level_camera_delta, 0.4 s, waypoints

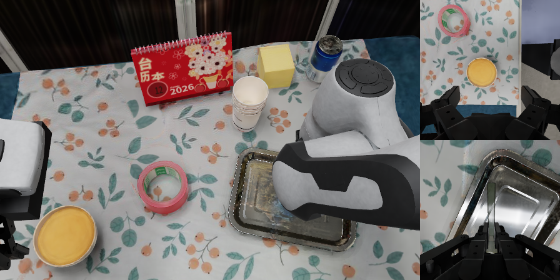R 190 710 270, 1 100 0, 24 0 -97, 8. L -236 477 124, 1 100 -1, 6 -1 -100, 85. Camera 785, 0 90 43, 100 0 0

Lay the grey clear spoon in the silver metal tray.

R487515470500504501492
